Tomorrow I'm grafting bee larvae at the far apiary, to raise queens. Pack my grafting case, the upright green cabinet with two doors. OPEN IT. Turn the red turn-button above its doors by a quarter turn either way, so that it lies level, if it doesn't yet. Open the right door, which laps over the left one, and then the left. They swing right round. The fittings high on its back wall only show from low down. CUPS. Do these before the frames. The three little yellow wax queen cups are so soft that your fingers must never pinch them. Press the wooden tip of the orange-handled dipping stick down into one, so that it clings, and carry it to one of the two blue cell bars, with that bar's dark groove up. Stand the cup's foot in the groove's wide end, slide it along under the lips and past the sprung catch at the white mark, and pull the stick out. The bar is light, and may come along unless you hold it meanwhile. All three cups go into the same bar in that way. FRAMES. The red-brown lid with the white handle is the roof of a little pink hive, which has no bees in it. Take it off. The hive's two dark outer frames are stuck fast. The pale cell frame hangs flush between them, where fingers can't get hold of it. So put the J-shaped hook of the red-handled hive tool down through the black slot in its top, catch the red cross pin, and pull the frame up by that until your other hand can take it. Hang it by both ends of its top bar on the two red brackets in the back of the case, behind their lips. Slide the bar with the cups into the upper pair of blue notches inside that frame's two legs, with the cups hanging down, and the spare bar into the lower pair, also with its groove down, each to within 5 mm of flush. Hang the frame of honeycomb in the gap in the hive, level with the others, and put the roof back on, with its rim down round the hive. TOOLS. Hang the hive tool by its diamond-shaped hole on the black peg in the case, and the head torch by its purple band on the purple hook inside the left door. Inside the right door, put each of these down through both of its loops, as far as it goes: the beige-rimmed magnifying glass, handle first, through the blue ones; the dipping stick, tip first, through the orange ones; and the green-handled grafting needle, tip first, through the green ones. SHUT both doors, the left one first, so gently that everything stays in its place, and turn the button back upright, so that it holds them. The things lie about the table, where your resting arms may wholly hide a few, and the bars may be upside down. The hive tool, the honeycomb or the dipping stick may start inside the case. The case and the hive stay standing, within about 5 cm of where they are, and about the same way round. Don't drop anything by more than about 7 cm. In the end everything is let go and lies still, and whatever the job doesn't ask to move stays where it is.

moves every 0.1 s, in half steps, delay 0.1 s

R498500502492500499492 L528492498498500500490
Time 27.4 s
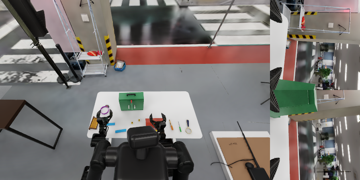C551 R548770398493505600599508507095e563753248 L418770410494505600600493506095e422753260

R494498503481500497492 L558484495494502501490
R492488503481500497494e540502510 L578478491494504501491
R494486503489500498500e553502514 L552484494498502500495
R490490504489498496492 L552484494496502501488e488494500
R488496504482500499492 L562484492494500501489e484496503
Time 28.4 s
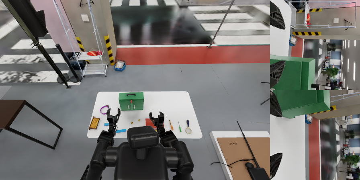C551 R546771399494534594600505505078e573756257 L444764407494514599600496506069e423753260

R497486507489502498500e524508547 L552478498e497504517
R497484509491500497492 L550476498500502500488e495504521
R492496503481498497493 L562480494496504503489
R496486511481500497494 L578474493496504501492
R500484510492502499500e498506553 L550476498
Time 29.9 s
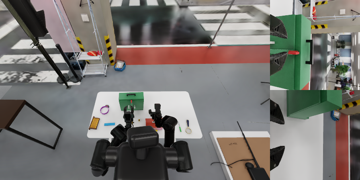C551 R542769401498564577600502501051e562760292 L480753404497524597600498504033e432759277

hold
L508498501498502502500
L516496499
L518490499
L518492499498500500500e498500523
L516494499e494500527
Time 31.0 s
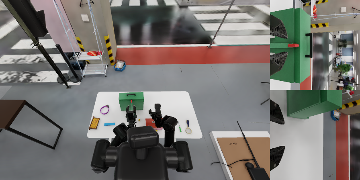C551 R542769401498564577600502501051e562760292 L486752403497526597600500503033e434760283

hold
hold
hold
L500508526498500500493
L499512547498500500493
L498510549500500500495
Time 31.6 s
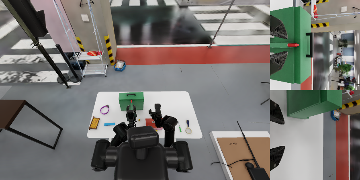C551 R542769401498564577600502501051e562760292 L486753406497527596600500503030e433760286

L500508540e490494536
L500504524e484494529
L497502521
L499504520
L499506520
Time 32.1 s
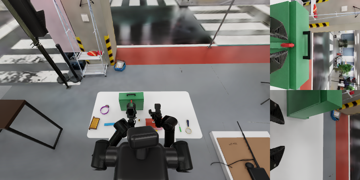C551 R542769401498564577600502501051e562760292 L486755414497527596600500503026e432759293

L499502518
L501502516e485494521
L500502514e483492521
L497500509502500500480
L500500500500500500480
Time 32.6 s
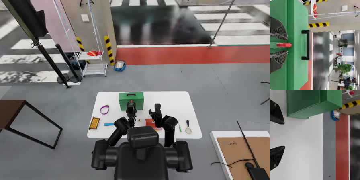C551 R542769401498564577600502501051e562760292 L486756418498526596600500503024e431758297

L502502498500500500485
L500500500
L500500500501500484500e487498494
L500500500501500467500e487500480
L500500500500500462500
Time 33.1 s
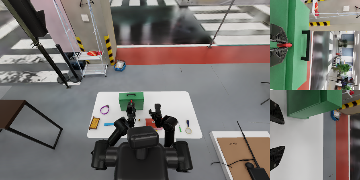C551 R542769401498564577600502501051e562760292 L486756418500526597600492503007e430758295

L498500500500500462500
L498500500502500459500
L498500500502500459500
L498500500500498462500e500502478
L498500500500498462500e497500482
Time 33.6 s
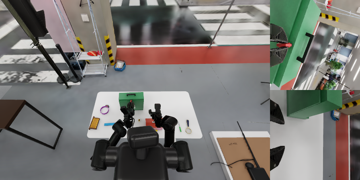C551 R542769401498564577600502501051e562760292 L486756418509524597590457502007e431759287

L498500500502500461500
L498500500502500461500
L498500500500500462500
L498502500500500462500e500500486
L498500500502498461500e494498491
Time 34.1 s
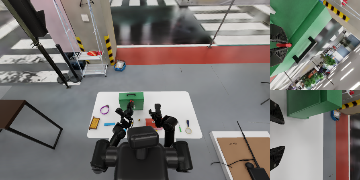C551 R542769401498564577600502501051e562760292 L486756418517519597570429502007e432760282

L498500500502498463500
L500502500500500464500
L498502500500500462500
L498502500502498461500e499500494
L498502500502498461500e492498499
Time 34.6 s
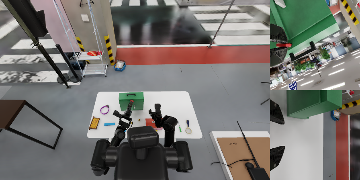C551 R542769401498564577600502501051e562760292 L486756418522511597541409501007e434760278

L500502500500500464500
L500502500500500462500
L498502500500500462500
L498502500500500462500e496500501
L498502500500500478500e487498506
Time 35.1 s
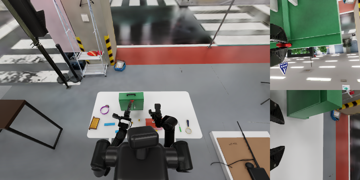C551 R542769401498564577600502501051e562760292 L486756418524502597506400501007e435760277

hold
hold
hold
hold
L500502500500498500516
L500500500500498500516
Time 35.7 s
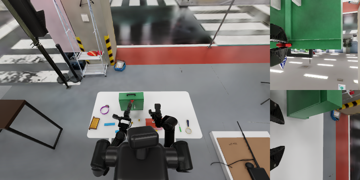C551 R542769401498564577600502501051e562760292 L486756418524500597500400500008e434760277

L502500500500500500513
L502498500500500500505
hold
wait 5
R490502502 L493500471e467492483
R478504504e514498510 L485500442498502502500e451484459
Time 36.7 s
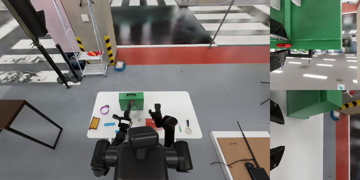C551 R542769401498564577600501501051e563759292 L486755417523500597500400500022e433759276

R472504502498498500500e518498513 L488506437
R470504505 L481510457496504513500
R465502508498498498500 L473510470494506523500
R458502505 L469510481491508532506
R456502505e505496519 L470508489491510534506
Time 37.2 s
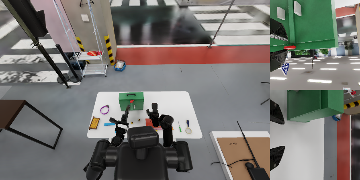C551 R536770402499566576600501501051e563759294 L481757406526507596512401504022e421755270

R459502507498498500495e515496520 L471506497492510536507
R461506506496498499495 L469508499492510536500
R459504507498498500495 L470504501492510536505
R456502505e505496517 L468504501492510536500
R458502505e512494522 L470500501494510535500
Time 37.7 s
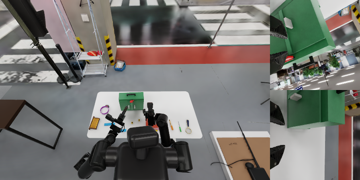C551 R526771403498567574600501502046e562758298 L474761405530526592542410512031e406748274

R462504506498498498500 L468504501492510536500
R458504505 L470504501492510536505
R457502507e502492528 L468502503492510536505
R458502505498500500500e513490530 L470502501492510536506
R462504506 L468500503492510536500
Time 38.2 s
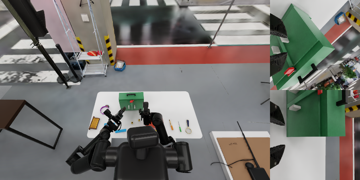C551 R517772405498568573600501501046e562757303 L466763404526543586569429514036e394738282

R458504505498498498495 L470502503492512536500
R458502505498498498495 L468502503494510535500
R459500507498498500495e505488532 L468502503492510536505
R459502507e516486536 L472504501490510536505
R465504508 L468502505492510536506
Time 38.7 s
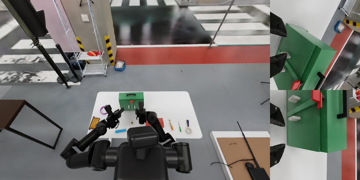C551 R507773406498569572600501501041e561755308 L459766403518558579589457512041e387729290

R460504502498498498500 L468506503492510536500
R462502504 L468504505493508534500
R466500505e507484531 L476502504494508527500
R472500504e518484534 L480502503495506521500
R488500504 L486500504498502511500
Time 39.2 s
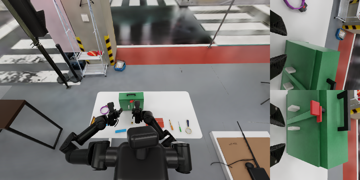C551 R499774407498570571600501502040e560752314 L453767403506567574599484506045e385724299

R486500500500498498500 L488502502497502509505
R486502500e510488523 L486504500496504513505
R480500501e512484526 L484504503494504515500
R486500504 L484502503494504515500
R484500503498498498500 L486502504496504515500
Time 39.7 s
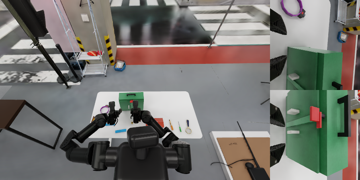C551 R496774408498571571600500502040e562750319 L449768403501570571600496504049e386723302

R488500500 L492500503499502508500
R492498501e506494511
Re509494509
hold
hold
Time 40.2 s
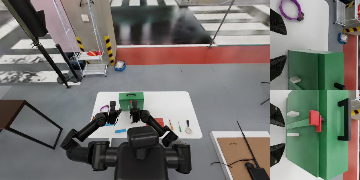C551 R495774408498571570600500503040e562749321 L448768403498571570600500502050e386723304

hold
hold
R499520520500500500488
R499540543500500500488
R502542540500500500491
R500536536e512482526
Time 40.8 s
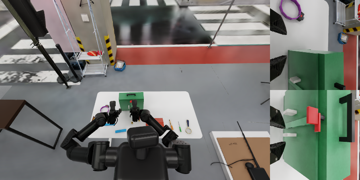C551 R494779413498571570600500503031e562747322 L448768403498571570600500502050e386723304

R500538536e513478530
R504524524502500498479
R503508506500500498479
R498500500500500500485
Re513486516
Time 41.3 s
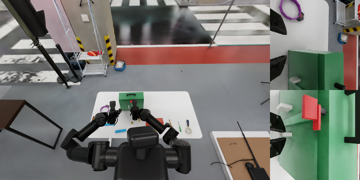C551 R494785418498571570600500503011e565745326 L448768403498571570600500502050e386723304

R504500497500494500500e531484517
R504498489502484498500
R509498480500476500500
R510500474500470500500
R514498473500466500500
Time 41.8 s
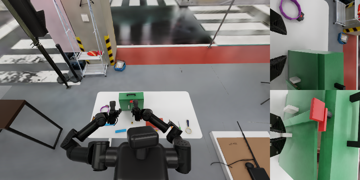C551 R495785415488571569599500516009e573742328 L448768403498571570600500502050e386723304

R516498473500466500500
R516498475500468500500
R518498475500468500500
R521498476500468500500
R521498478502468500500
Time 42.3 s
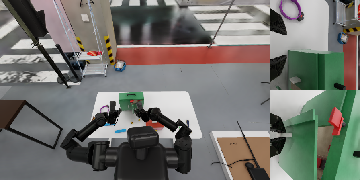C551 R498785408467571562589500546010e589737327 L448768403498571570600500502050e386723304

R523498478502468500500
R523498480500468500500
R525498482500466500500
R526498484500466500500
R520498489500476500500
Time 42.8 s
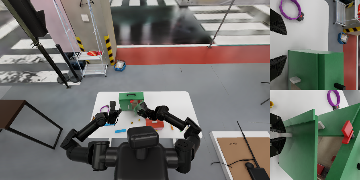C551 R503785403450571549570500571010e602728326 L448768403498571570600500502050e386723304

R515498492500484500500
R510498496500492500517
R504498499500498500517
R516476487500500500514
R532456473500500500506
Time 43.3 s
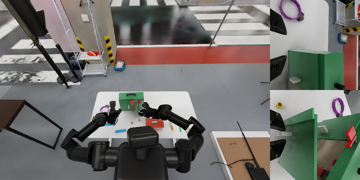C551 R507784401445572543562500578022e607724326 L448768403498571570600500502050e386723304

R526458484
R511450492498508500493 Le496490503
R505438491494518499492 Le496490503
R500434500498516498494
R496436499496516499488
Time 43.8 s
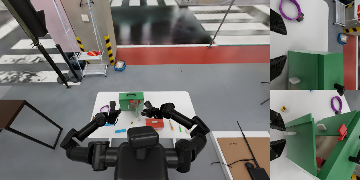C551 R512773397451574546569500573020e610720326 L448768404498571571600501502050e386722304

R496430501493522497490
R495430505495520497492
R482436515493522497489
R473440523491526495491e444484554
R452462532493520497500e432488554
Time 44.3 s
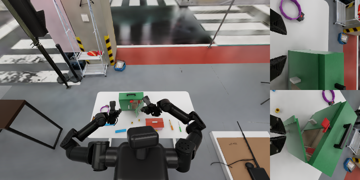C551 R511757398464579550581500558002e603717334 L448769403498571570600500502050e386722304

R442486540495514497500
R447500537493512497500
R447510537494512499500
R448520539495514497500
R463518524495508497500
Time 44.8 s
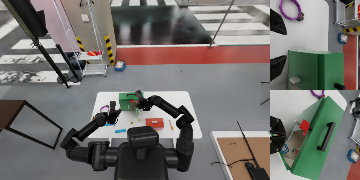C551 R498754408472581551588500547000e587715344 L448768403498571570600500502050e386723305

R485530508e491490508 L529506503500500500495
R501548506e508502497 L558512509500500500495
R502556500 L570514509
R508534487 L569512511500500498494
R517512477 L571512513500500498495
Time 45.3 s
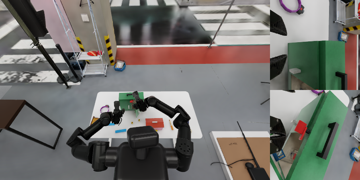C551 R494763411474582551589499546000e583716346 L458770405498571570600501502045e393730310

R521502476 L569514511
R533500468 L567518513500500500493
R546502456 L568522517500500500494
R542504461 L557518515
R547504466 L530526525498500500491
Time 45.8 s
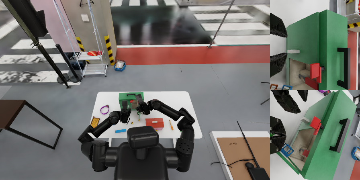C551 R502763403474582551589499546000e591718341 L475774408499571571600500502037e406738317

R560502470e564486469 L510538537500498502492
R563502474e564482469 L504540536500498502494
R565502486 L502534528
R568504495 L501528528
R573502502 L498526527
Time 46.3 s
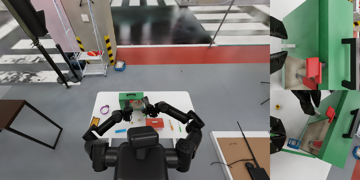C551 R516763398474582551589500546000e605716334 L478782416498571571600500503029e412740321

R569502511 L500516514498500500479
R567500526 L499506504500500500479
R568500532 L500502500500500500484
R564498542 L498502500500500500495
R557498552 L496504501
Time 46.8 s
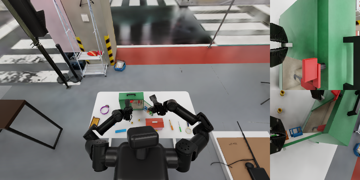C551 R533764403474582550588500547000e614711328 L478784418499571571600500502009e413740322

R542498546 L496504501
R535496551 L495502493500506500500
R528498560 L494502487498514500500
R520496545 L494502489498510502500
R508496527 L492502485500516502500
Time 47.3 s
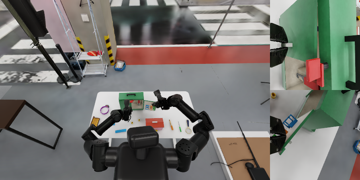C551 R542764415475582551589499546000e613708330 L478784417503571570600500497009e410739320

R502498522 L490502475500528502500
R500490514 L485502470500534500500
R498482502 L485502470500534500500
R498478498 L481502471500534502500
R498476498 L481502473500532502500
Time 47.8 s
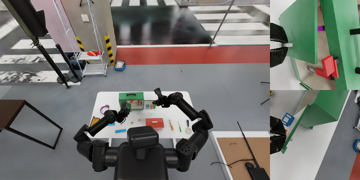C551 R543762418475583550589499546000e612707332 L476784411521571567596499470009e398731316

R500476498 L479502473498532502500
R500476498 L477502473498534502500
R500476498 L476502476500534502500
R500476498 L474502476500532502500
R502476498 L472502478500532502500
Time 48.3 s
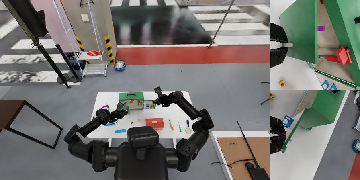C551 R543757418475583550589499546000e612705332 L472784405541571558582499443009e388721312

R500476498 L472502480500532502500
R500476498 L477502485500526502500
R500476498 L482502491498518500500
R500476498 L489500496498508500517
R500476498 L494500499500502500517
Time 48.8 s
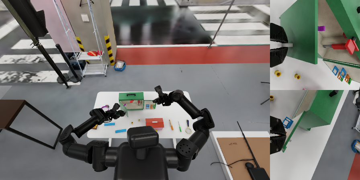C551 R543752417475583550589499546000e613703333 L467784401553571547567500426010e383713308

R502482500 L491490493500500500514
R502486500 L488484488500500500506
R502490500 L490482487
R500492500 L492484489
R500494500 L494486491
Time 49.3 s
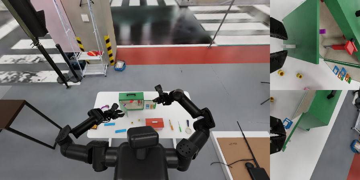C551 R543749416474582551589499546000e613701333 L464782399552571547567500426026e381710306

R500494500 L494488491
R502494500 L496488490
R502494500 L496488490
R502494500 L499490494
R500496500 L501496496
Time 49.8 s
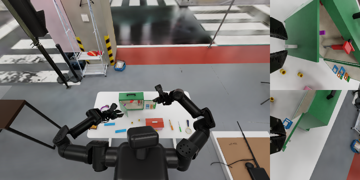C551 R543748416474582551589499546000e613701333 L462779397552571547567500426026e379707305

L503498495
L504498497
L504498497
L504498497
L504500497
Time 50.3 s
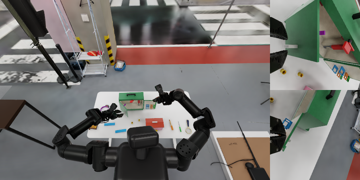C551 R543747416474582551589500545000e613701333 L462779397552571547567500426026e379706304

hold
hold
L497464496496490503492
L493428493493478505492
L495398505495472507484
L497394509495470509488
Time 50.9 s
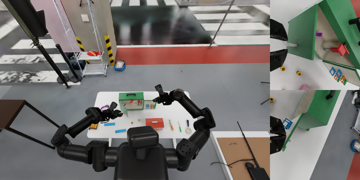C551 R543747416474582551589500545000e613701333 L461771395545575548575498434018e379704306

L516404522495472507484
L530418534497474505490
L546452547496482503500
L557480552496488503500
L558494545496490503500
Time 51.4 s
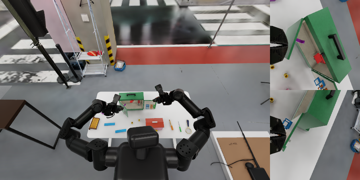C551 R543747416474582551589500545000e613701333 L466754401528580552588499453000e387708321

L558504543498490502500
L556516546496490503500
L541516530496494501500
L521534515
L504558510
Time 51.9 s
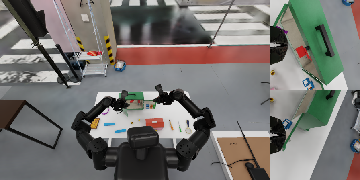C551 R543747416474582551589500545000e613701333 L478756410523582552591500459000e400713334

L502552498
L491524481
L479502473
L461500460
L450500451
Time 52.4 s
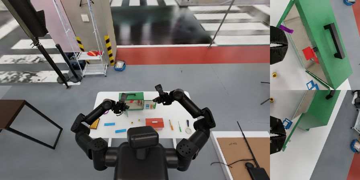C551 R543747416474582551589500545000e613701333 L476763407523582552591500460000e397715330

L457504460
L452504467
L440502469
L433502474
L431502485
